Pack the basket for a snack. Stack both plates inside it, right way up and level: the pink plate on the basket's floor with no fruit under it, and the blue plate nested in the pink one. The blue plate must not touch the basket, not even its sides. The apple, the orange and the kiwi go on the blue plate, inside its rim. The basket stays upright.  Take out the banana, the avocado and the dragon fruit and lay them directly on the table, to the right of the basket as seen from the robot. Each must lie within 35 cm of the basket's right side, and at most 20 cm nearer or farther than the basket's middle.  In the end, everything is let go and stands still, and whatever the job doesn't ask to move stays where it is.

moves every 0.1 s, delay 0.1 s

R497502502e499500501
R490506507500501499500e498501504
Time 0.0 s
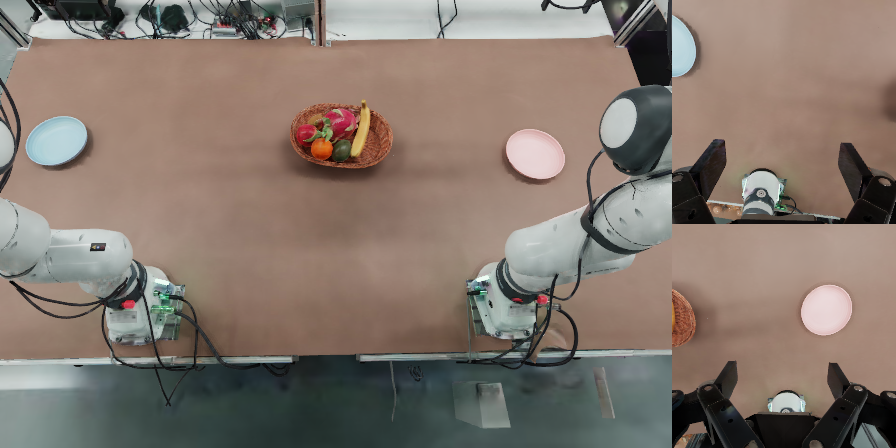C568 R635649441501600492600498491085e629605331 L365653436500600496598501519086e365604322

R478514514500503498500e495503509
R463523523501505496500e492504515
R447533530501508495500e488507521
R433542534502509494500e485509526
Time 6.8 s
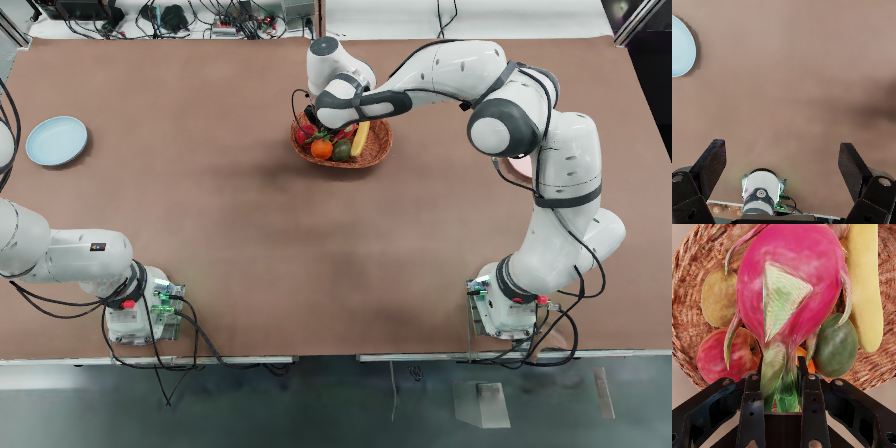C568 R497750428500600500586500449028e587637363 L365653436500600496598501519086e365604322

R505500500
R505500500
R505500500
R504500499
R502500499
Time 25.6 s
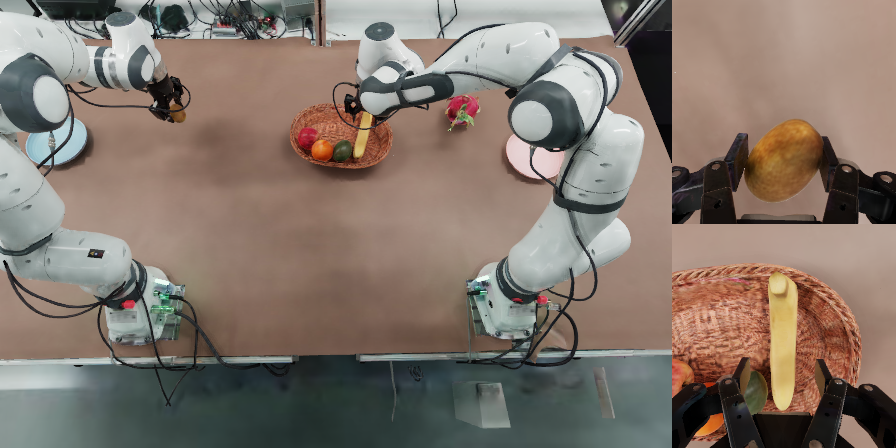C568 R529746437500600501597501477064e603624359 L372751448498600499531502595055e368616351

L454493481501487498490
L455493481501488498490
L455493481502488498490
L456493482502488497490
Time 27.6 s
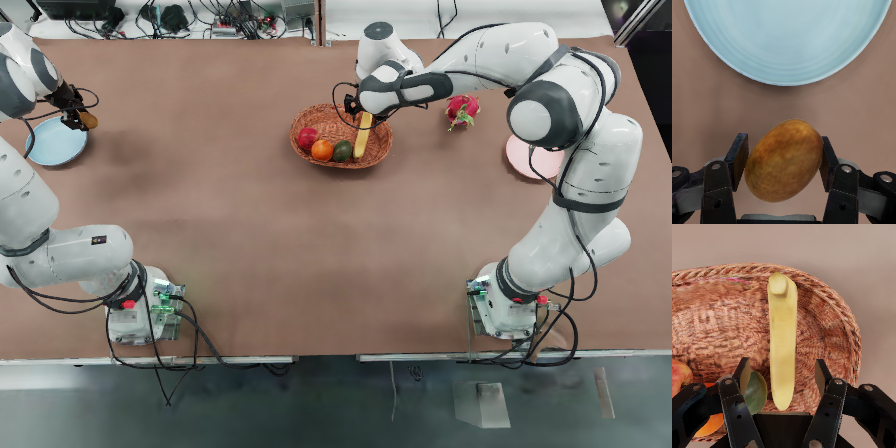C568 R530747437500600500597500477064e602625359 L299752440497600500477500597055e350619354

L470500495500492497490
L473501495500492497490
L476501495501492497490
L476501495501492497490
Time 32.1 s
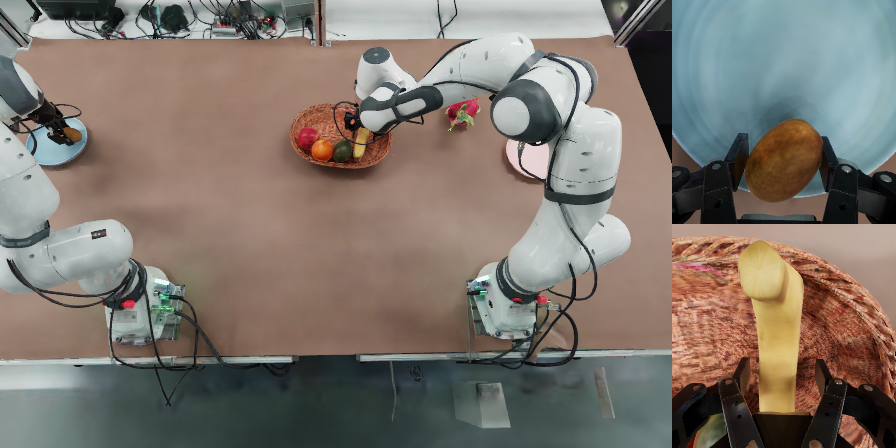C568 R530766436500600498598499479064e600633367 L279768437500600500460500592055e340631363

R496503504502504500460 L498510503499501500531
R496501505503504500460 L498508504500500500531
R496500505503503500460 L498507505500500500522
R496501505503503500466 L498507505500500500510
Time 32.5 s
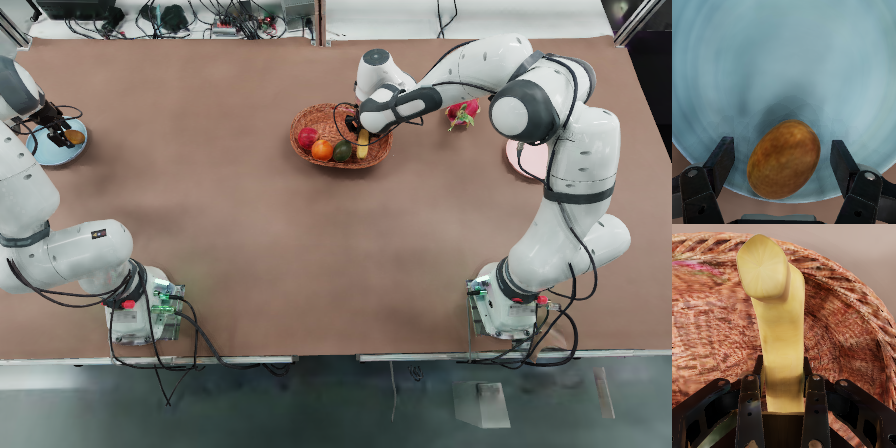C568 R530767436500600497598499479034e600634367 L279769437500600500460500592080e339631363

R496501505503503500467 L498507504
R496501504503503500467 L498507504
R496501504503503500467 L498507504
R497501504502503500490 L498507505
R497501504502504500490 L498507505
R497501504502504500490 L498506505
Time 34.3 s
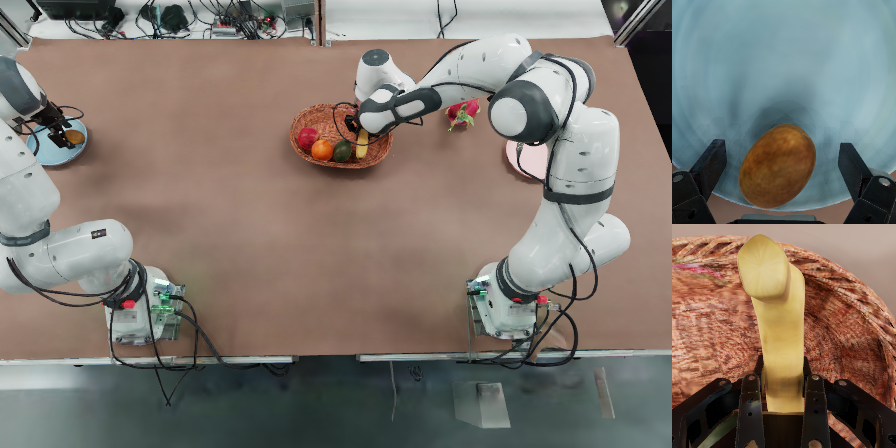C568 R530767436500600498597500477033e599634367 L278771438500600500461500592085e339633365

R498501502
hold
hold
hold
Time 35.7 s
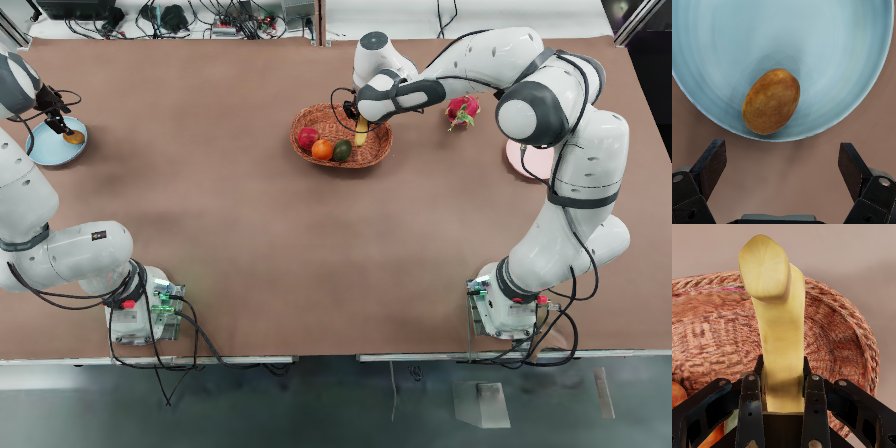C568 R529753440502600502597498476033e600629363 L287757442502600503464498593085e344625359

R543481498494498491490 L551491480497502503500
R548490501495497490490 L549490481498502503500
R551494503495496489490 L548489482498502503500
R551495503495496489490 L548489482499502503500
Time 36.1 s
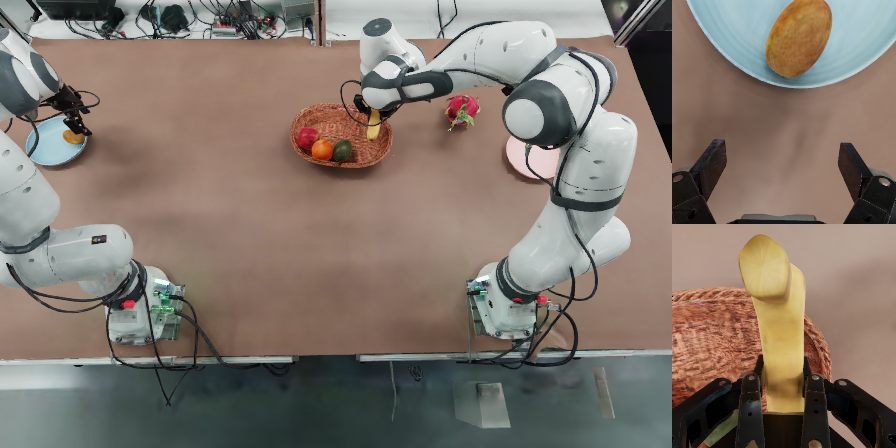C568 R541748442512599499596488475033e602627361 L303756441503600501467500594085e350621356

R549494504495495489490 L549488483499503503500
R548493504495495489490 L549489483499503503500
R547494505494495489490 L549489483499503503500
R547496505494495489490 L549489484499502503500
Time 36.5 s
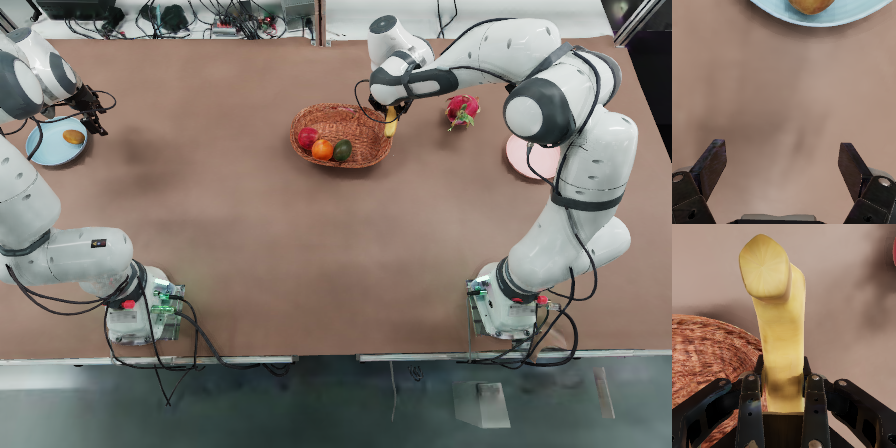C568 R555748445524597497594476476033e603627362 L317755440503600500471501596085e354618353

R546499505494496489490 L549489484500502503500
R544507505494496489490 L549489484500503503500
R541515505494496489490 L548489484500503503500
R533525504493496491490 L548490483500503503500
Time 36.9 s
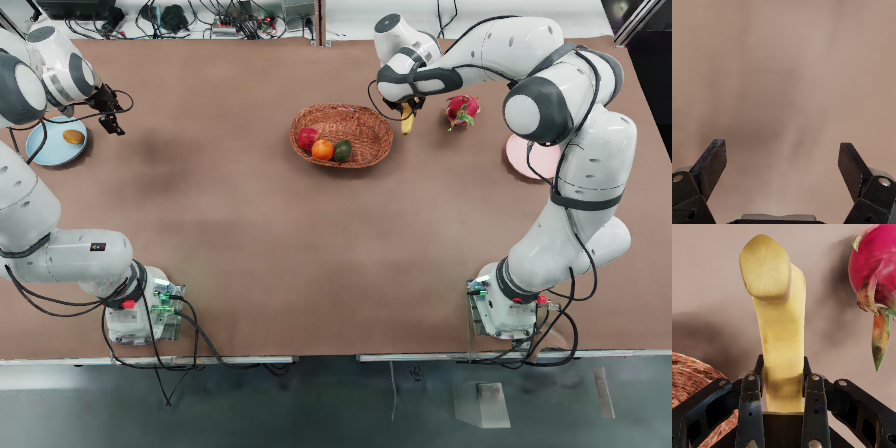C568 R569749448536593496591464478033e604628364 L332753440503600500474501597085e359615350

R526533502493496493490 L547490484500503503500
R516525500494496495490 L547490484500503503500
R508514499495497497490 L546490484500502503500
R503503498496497499490 L546490485500502503500
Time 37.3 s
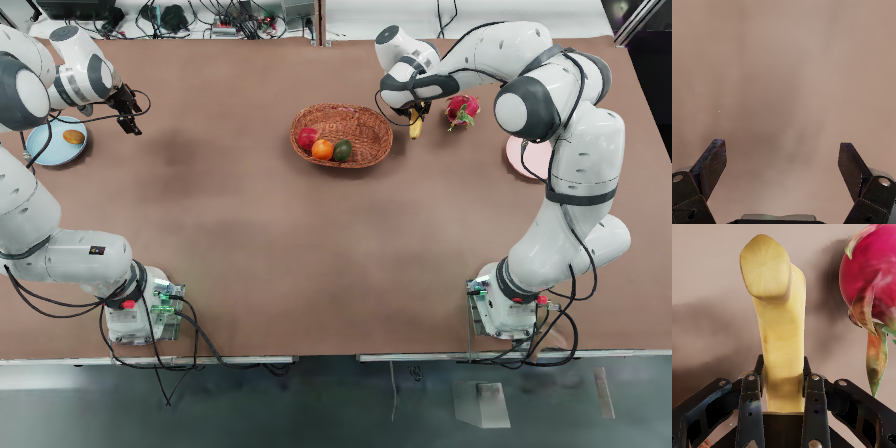C568 R576758450543590493588457480033e603632368 L347752439503600500478501598085e362613347

R501496498497497500490 L546490485500503503500
R501493497497497500490 L545490485500503503500
R502494496497497500490 L545490485500503503500
R502495495497497500490 L544490485500503503500
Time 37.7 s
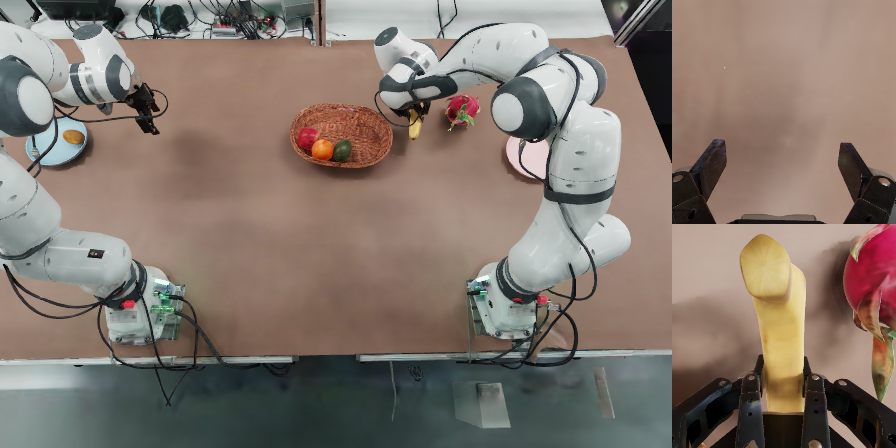C568 R576759451543590493588457480033e603634369 L362751439503600500482501598085e366612345

R503495494497497499490 L544490484500503503500
R503495494497497499490 L544490484500502503500
R503495494497497500490 L543490484500502503500
R503495494496498500490 L543490484500503503500
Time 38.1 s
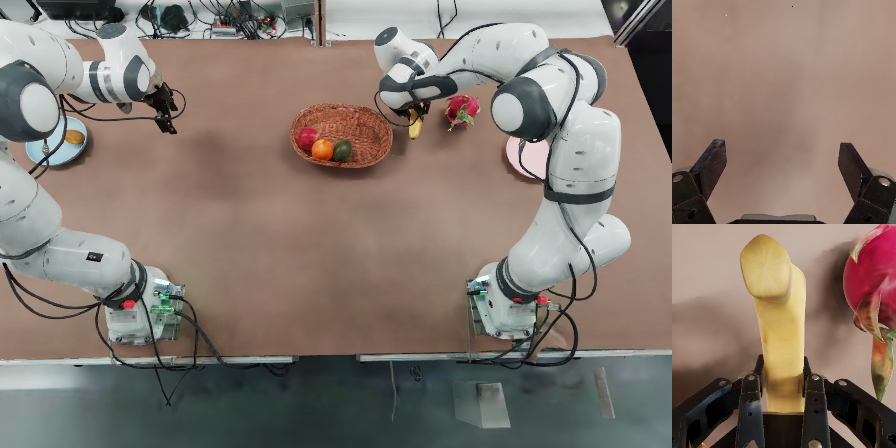C568 R576759451543590494588457480033e603634369 L377750439503600500485500599085e369612344

R503495494496498500490 L542490485500503504500
R503495494496498500490 L542490485500503504500
R503495493496498500490 L542490487500503504500
R503496493496498500490 L542490489499503503500
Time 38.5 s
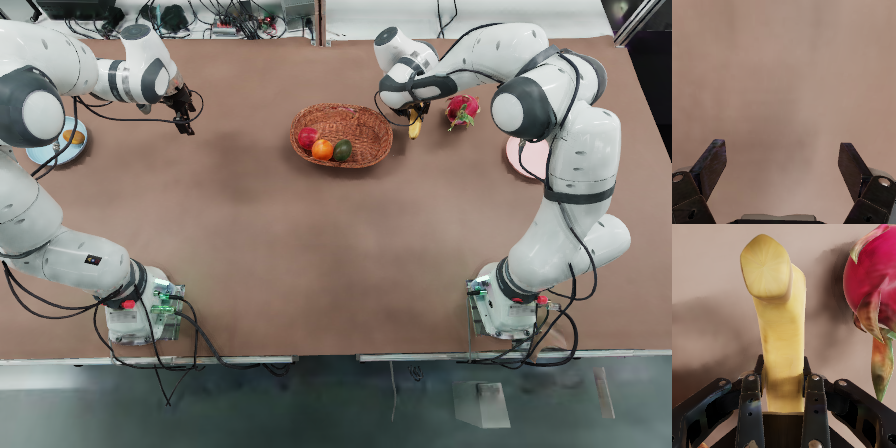C568 R576759451543590494588457480033e603634369 L392749437503600500489500599085e373611343

R502496494497498500490 L541489490499502503500
R502496494497498500490 L540490492499502504500
R502496494497498500490 L541492493500502504500
R502496494497498500490 L541494494500503504500
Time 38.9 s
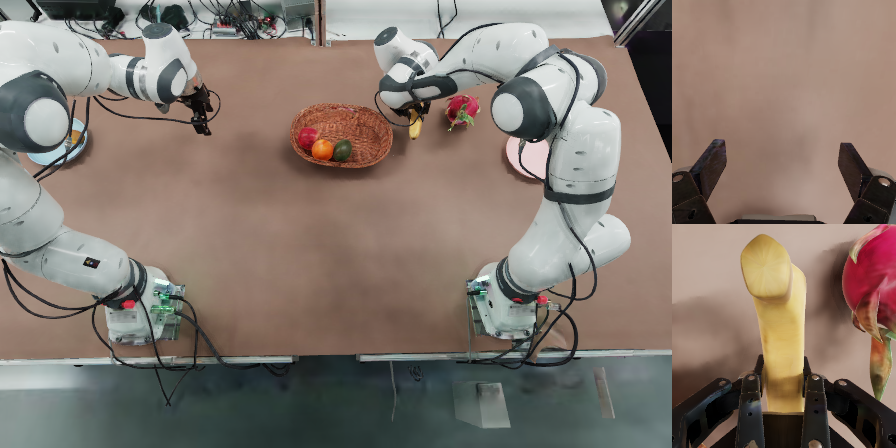C568 R576759451543590493588456481033e603634369 L406746436503600500493500600085e376611342

R502496494497498500490 L542496495500503504500
R502496494497498500490 L542498496499503504500
R501496495 L542499497499502505500
R500496496 L542500498500502505500
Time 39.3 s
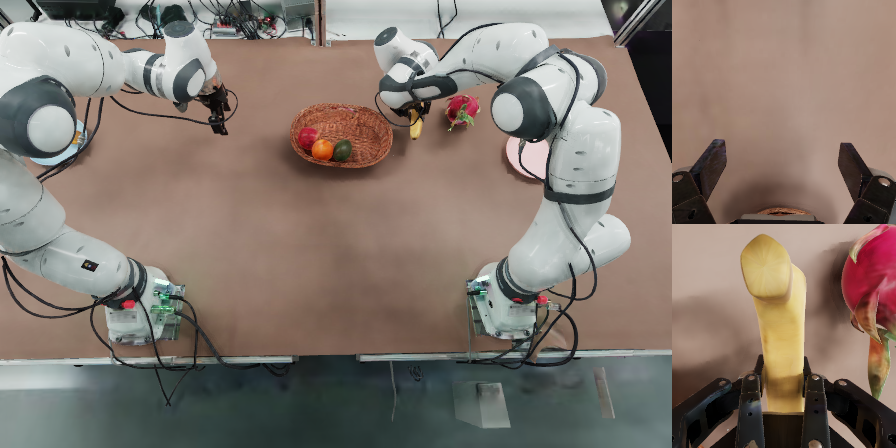C568 R577759450544590493588456483033e603634369 L421744434504600500497500600085e379612342

R499496496 L542500499500502505500
R499496496 L543500499500503504500
R499496496 L542499499500503504500
R499496497 L542499500500503505500
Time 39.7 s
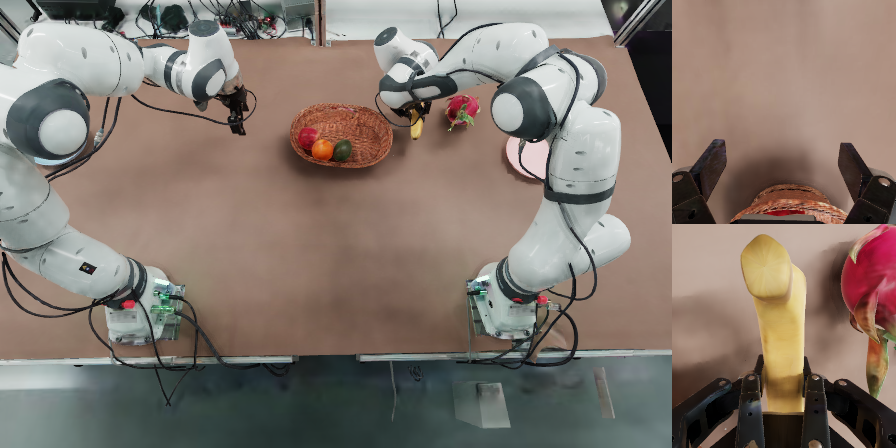C568 R577759450544589492588455484033e603634369 L435743433504600500500500600085e383614344

R499496497 L542499500500502505500
R499496497 L543499501501502505500
R499497496 L543500501501502505500
R499497496 L543500501501502505500
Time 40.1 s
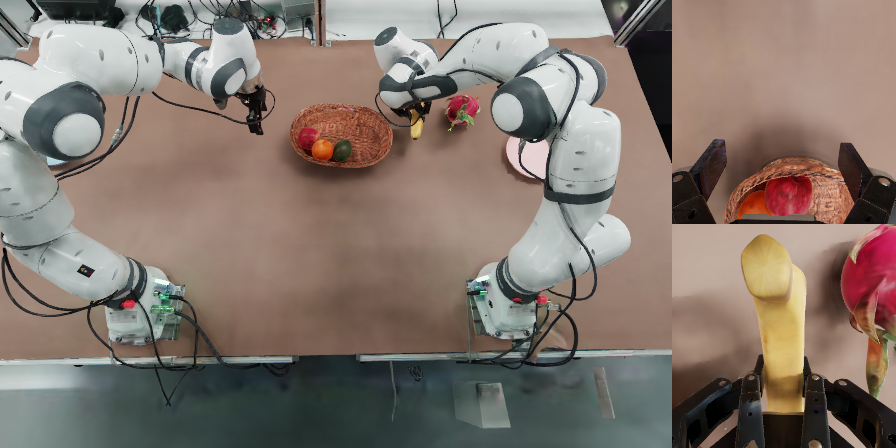C568 R577759450544589492588455484033e603634369 L450742433504600499504501600085e388617346

R499497496 L543500501501502505500
R499497496 L543500502501503505500
R499497496 L543500502501503505500
R499497496 L529501503501501504500
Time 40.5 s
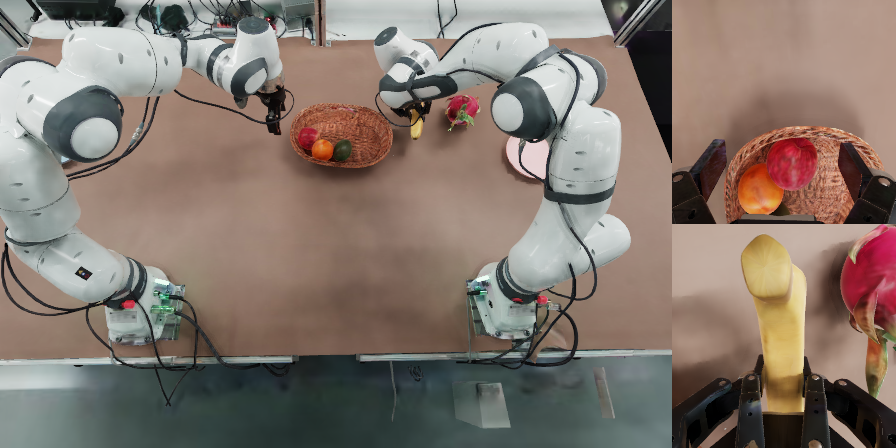C568 R577758450544589492588455484033e603634369 L464741432504600499508501600085e393620349

R499498497 L527501503502501504500
R499499497 L523502503502501505500
R500500497 L522501502502501505500
R500501498 L517501502502500505500
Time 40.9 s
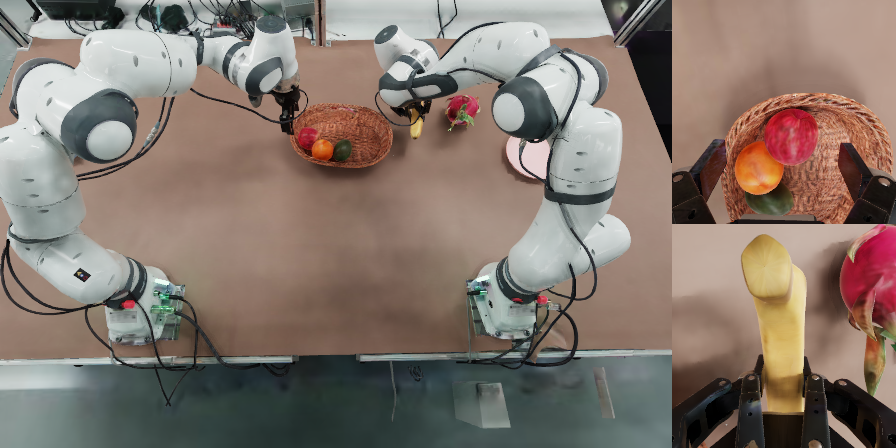C568 R577757450544590492588456484033e603633368 L474740432504600498511501599085e397624351

R501502498 L514504502502499505500
R501502498 L510507503502499505500
R501502498 L508509502502499505500
R501502498 L507509502502499505500
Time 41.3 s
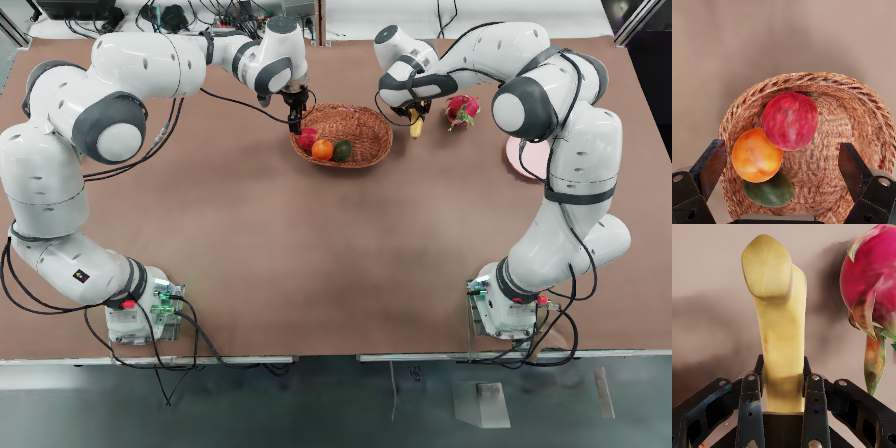C568 R576757450544590492588456484033e603633368 L479741432504600498512501599085e400626352

R501502498 L507508502502499505500
R501502498 L507507502502500505500
R501502498 L507506501502500505500
R501501498 L505506501502499505500
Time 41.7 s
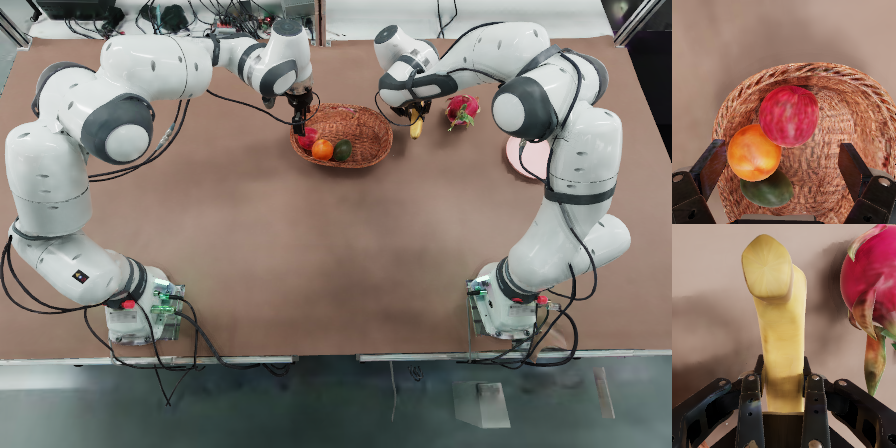C568 R576757450543590492588456483033e603633368 L481743432504600498512502599085e402628353

L503504501502499505500
L500503501503499505500
L498502502503499505500
L497501501503499505500
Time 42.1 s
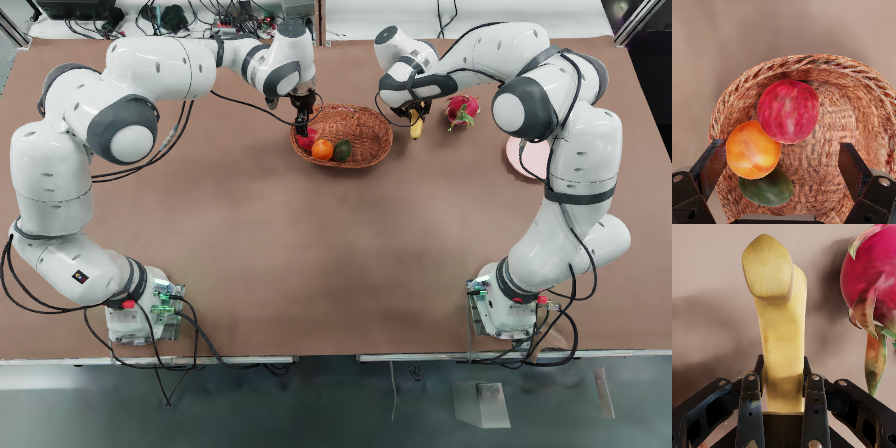C568 R577758449544590492588456484033e603633368 L483744432504600498513502599085e403630354

L497501501503499504500
L497501501502499504500
L497501501502499504500
L497501501502499504500
L497501501502499504500
L497501501502499504500
L498501501502499504500
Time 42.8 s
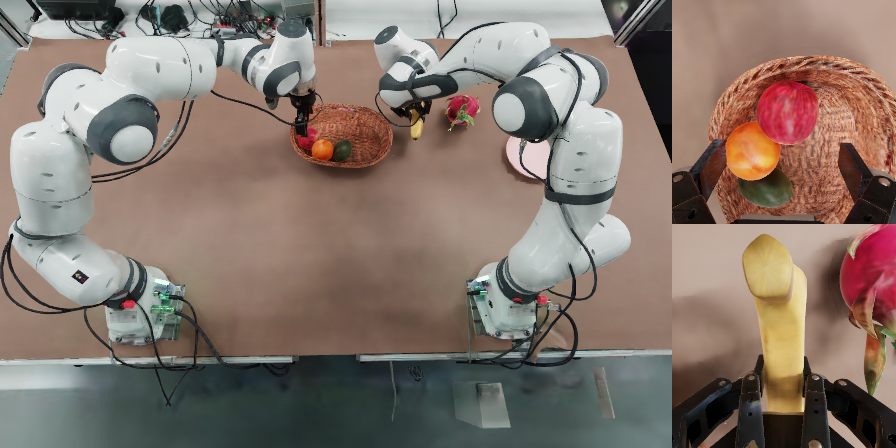C568 R577758449544590491588456484033e603633368 L483744432503600498513501599085e403630354

L500501500502499503500
hold
hold
hold
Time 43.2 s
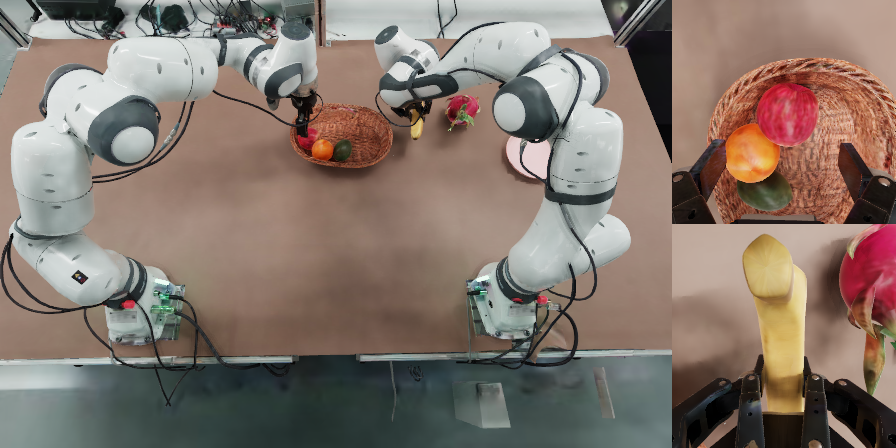C568 R577757449543590492588456484033e603633368 L483744432501600499512501599085e404630354

L498501502
hold
hold
hold
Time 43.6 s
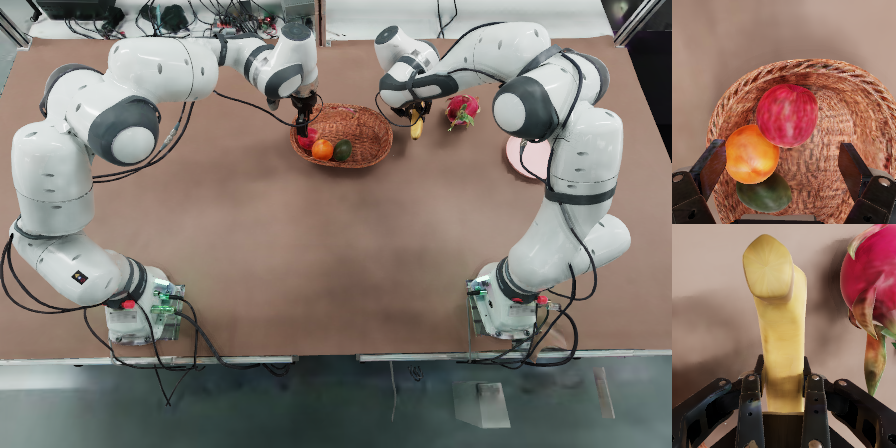C568 R577758449543590492588456484033e603633368 L483744432500600500512500599085e404630354

hold
hold
hold
hold
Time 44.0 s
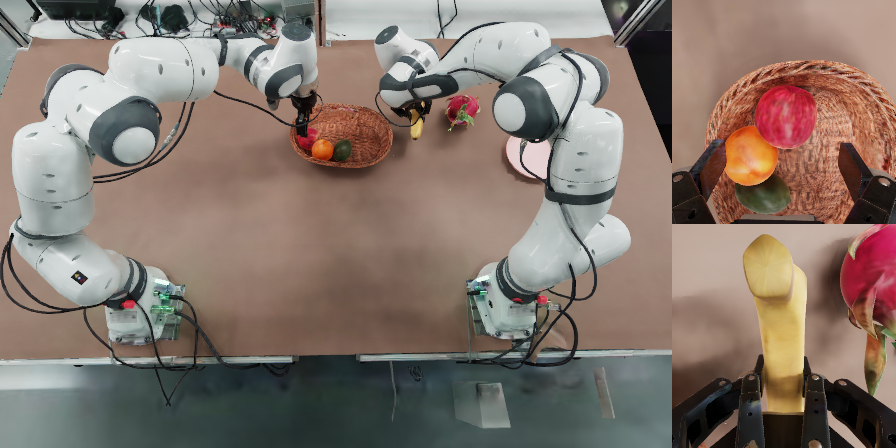C568 R577758449543590492588456484033e603633368 L483744433500600500512500599085e404630354

L502508500500507500500
L504516501500513500500
L505525501499520500500
L506530502499524499500
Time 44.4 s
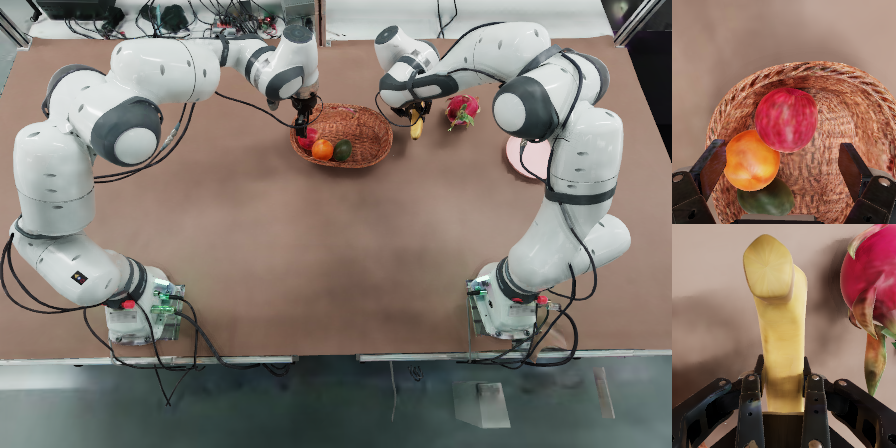C568 R577758449543590492588456484033e603633368 L482746432498600500518500598085e405631354

R500510500 L506532502499522498500
R500518500 L506531502500519497500
R500518501 L506522502500514497500
R500522502 L505515502499509497500
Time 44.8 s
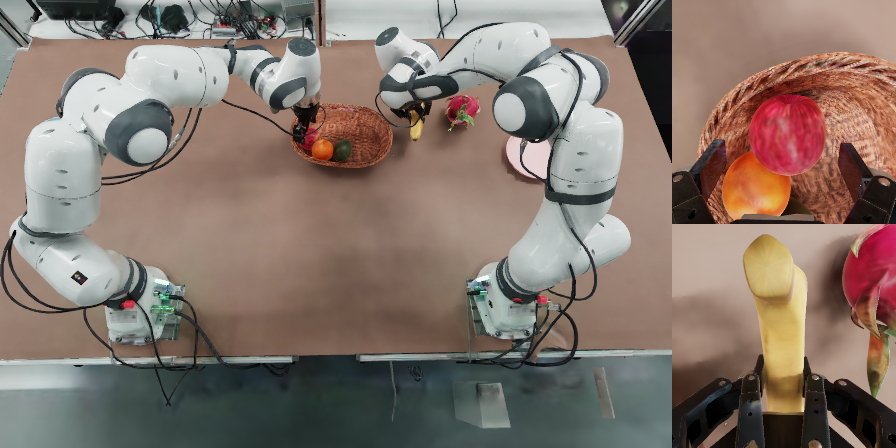C568 R577759448543590492589456484033e603633368 L483756432497600500536501593085e407635357

R500523504 L504509501499506497500
R500523505 L504506502499504496500
R500521506 L504505502499503496500
R501519506 L504506501499503496500
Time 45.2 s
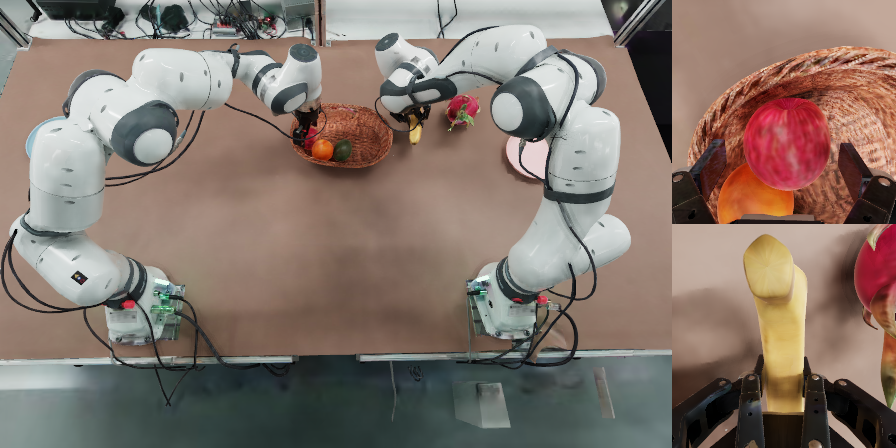C568 R576763447542590491589457485033e603635369 L483760433496600500539501592085e408637358

R501517507 L504507501499503496500
R501515508502501498490 L504507500499503496500
R501515508502501498490 L504508500499503496500
R501515508502501498490 L504508500500503497500
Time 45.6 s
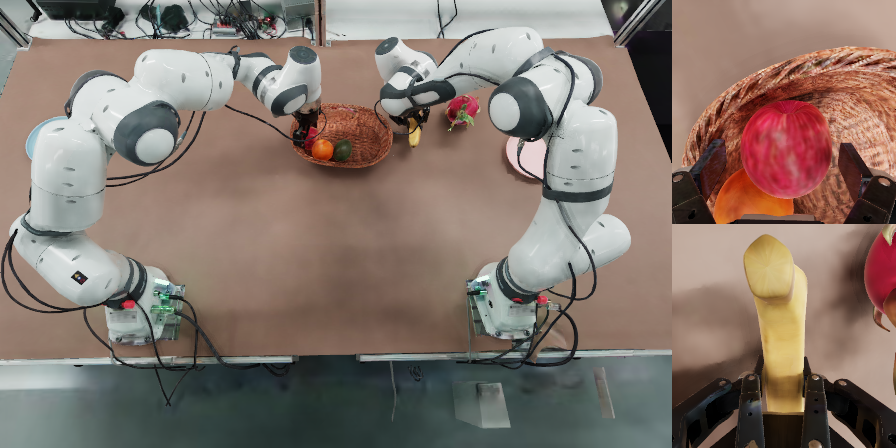C568 R576766447542590490589457485033e603636370 L483761433497600500539501592085e408638359

R501514509502501498490 L504507501500503497500
R501512509502501498522 L504504501499503497460
R501510509503502497522 L504502500499503497460
R501508509503502497522 L504500501499503497460
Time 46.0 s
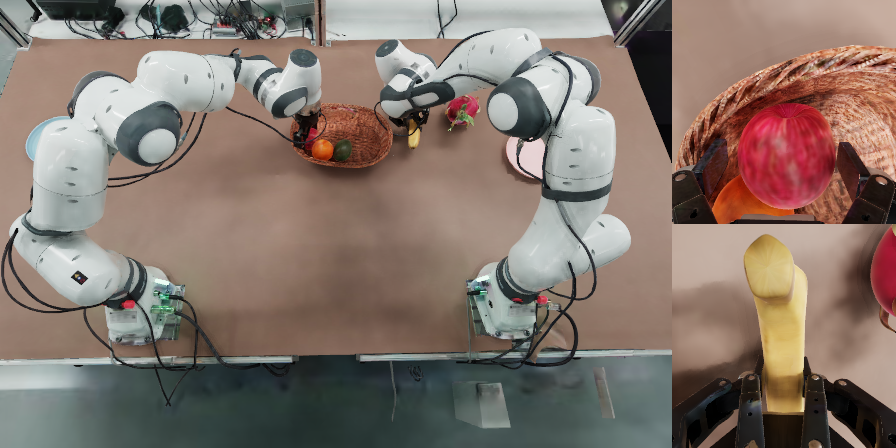C568 R576768447541591490589458486037e602637371 L483763433497600500540501592077e408639359

R501507509503501497515 L503500500499503497460
R501507510503501497500 L503500499499503497460
R501507509503501497500 L503500499499503497460
R501507509502501497500 L503500499499503497460
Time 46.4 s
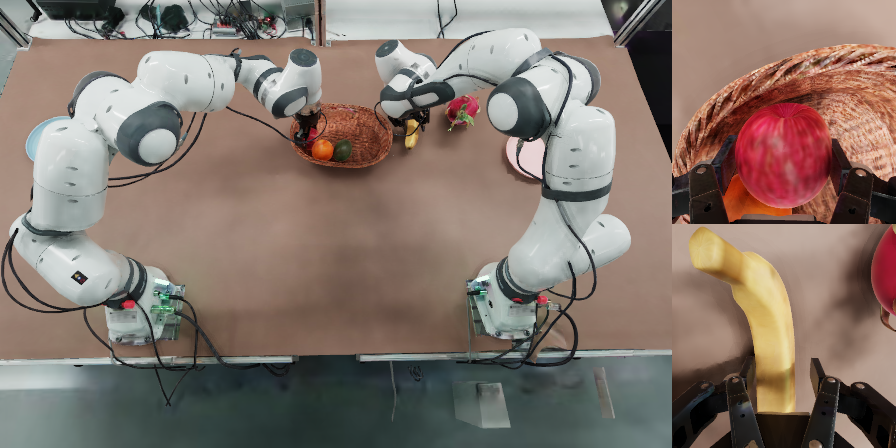C568 R576768447541591490589458485055e602637371 L483763433497600501540501592068e408639359

R501507509502501497500 L503500499499503497490
R501507509502501497500 L503500499499503497490
R501507509502501497500 L502501500499502497490
R501507509502501497500 L501501500
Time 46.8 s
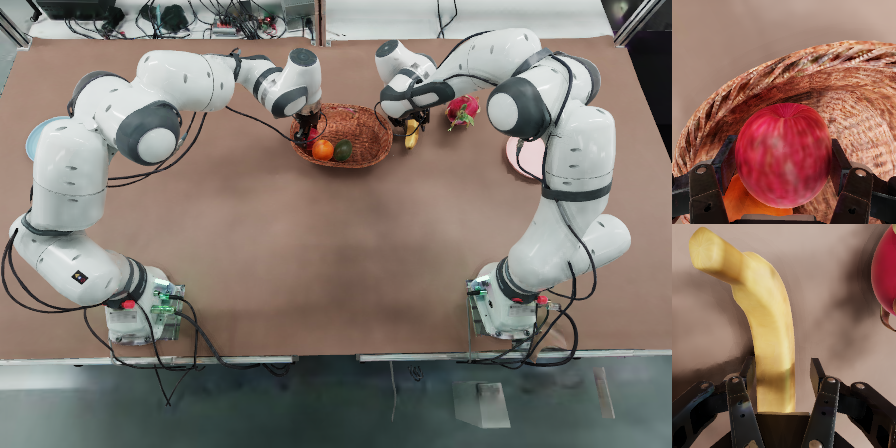C568 R576768447541591490589458485055e602637371 L484763433498600500541501591068e408639359

R501507510502501497500
R500505509502500498500
R499503506
R499500504
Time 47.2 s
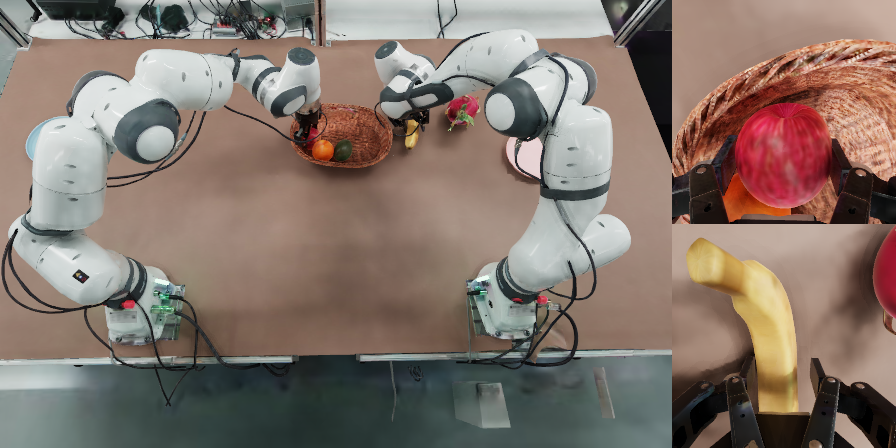C568 R577770448542590490589457484055e602639372 L484763433499600500542501591068e407640360

R499499504 L500501498
R499498503 L500501498
R499498503 L499500498
R499499503 L499500498
R499499503 L499500498
R499499503 L499500498
R499499503 L499500498
R499499503 L499500498
R499499502 L499500498
L499500498
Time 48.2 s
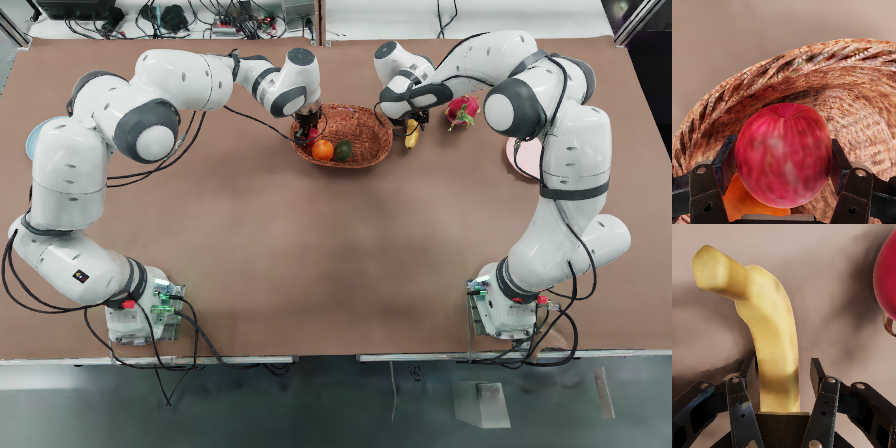C568 R577770449542590491589457484055e602639372 L484763433500600500542500591068e407640360

L499500498
L499500498
L499500498
L499500498
L499500498
R495488501 L499492498
R490476502 L499485498
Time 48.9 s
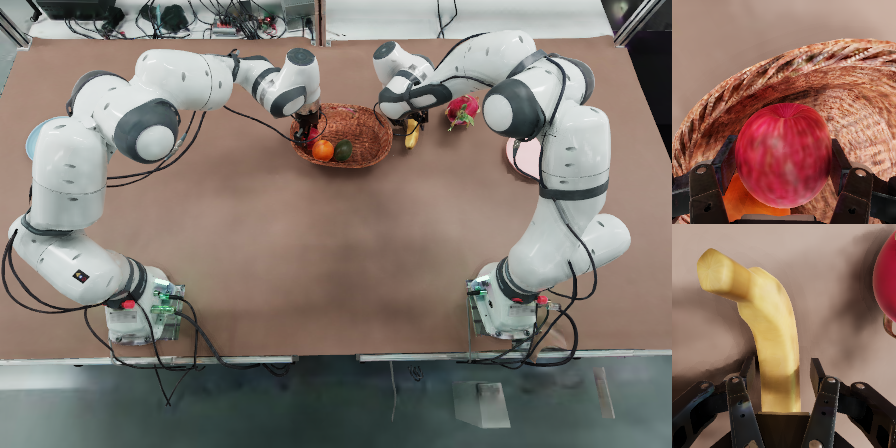C568 R576770449543590492589456484055e601639372 L484763433500600500542500591068e407639360

R485463502 L499471498
R483454500 L499457498
R483448495501505503531 L497446498
R485445491501508507531 L496440498
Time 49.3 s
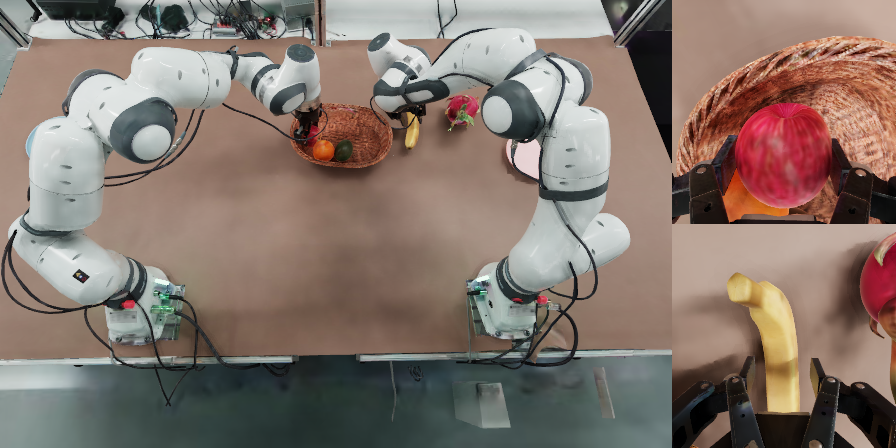C568 R573762452544589493588455483055e600638371 L484758433500600501542499591068e406637359

R480451484502511509529 L485445497
R474458478502512510516 L476452496499498500490
R466472471502513510500 L463469495499496500490
R462483466502513510500 L454481494498496500490
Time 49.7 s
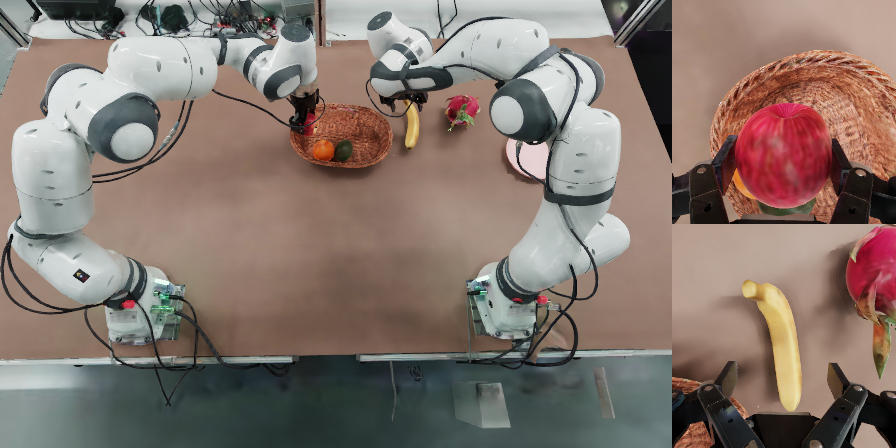C568 R565749452538592494588462472085e601633367 L481744434500600501542499591068e402630355

R460490463502513510500 L449490493498496500490
R459493464502513510500 L449493494499496500490
R459493465503513511500 L450494495500496499490
R460492466503513511500 L451492495500496499490
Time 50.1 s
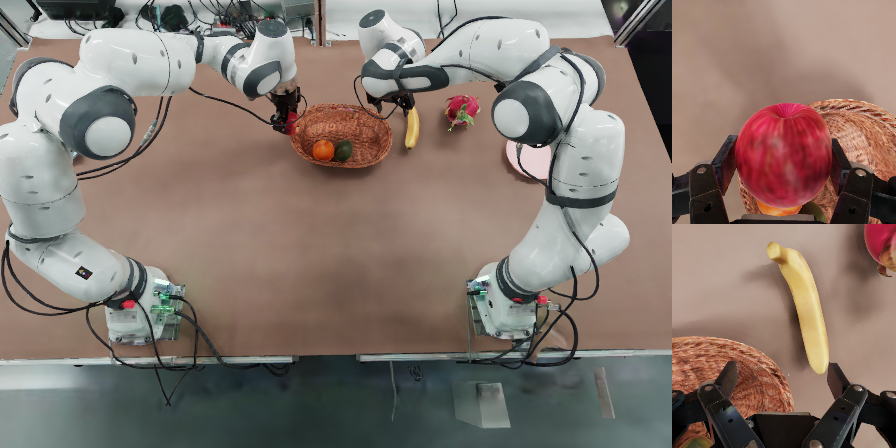C568 R552747445529595493587470460085e600630364 L467743433499600500539501592068e395623352

R460491467503512511500 L450491496500496499490
R461490467503512510500 L450490497501495499490
R461490467503512510500 L450490497501495499490
R460490467503513511500 L451490497501495499490
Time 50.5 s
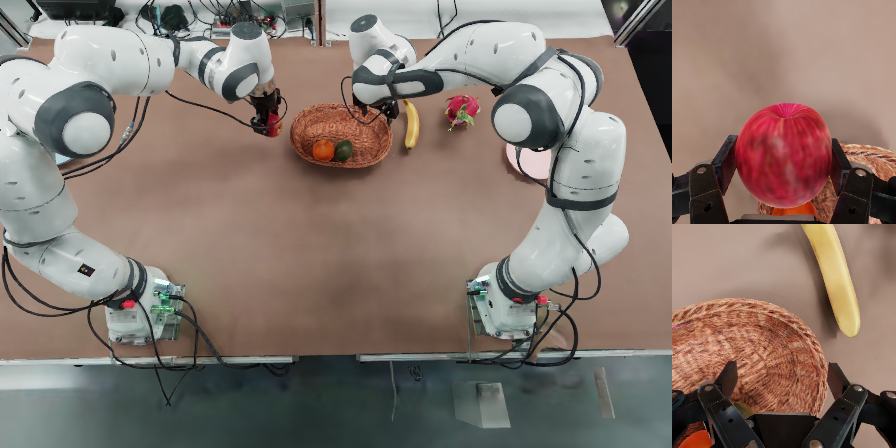C568 R539747439520598494583479448085e598629362 L452744432499600499535501594068e389618348

R461490467504513511500 L451490497501496499490
R462490467504513511500 L452490498501496499490
R462490467504513510500 L452490498501496499490
R463490467503513510500 L453490499500496499490
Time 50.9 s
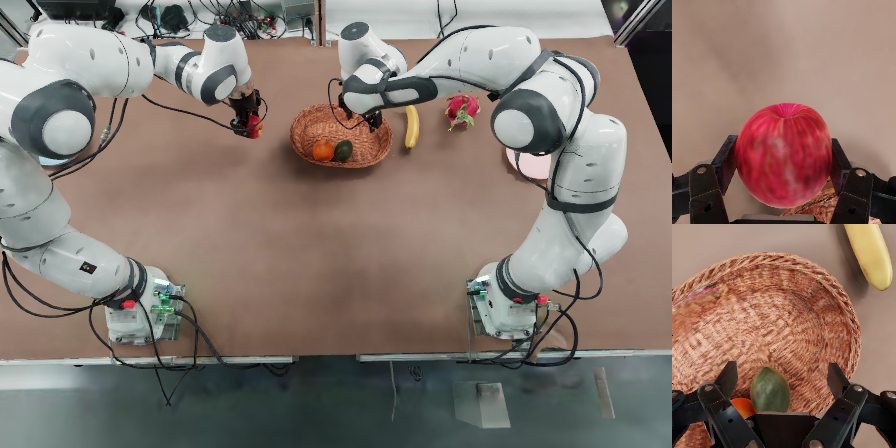C568 R525746433511599497577490437085e596628359 L437745430499600499532501595068e384614345

R465498469502512509500 L453490499501495499490
R468506471502510509500 L453490500501495498490
R481506478501507506500 L453490500501495498490
R492504484500504505500 L453490499501496498490
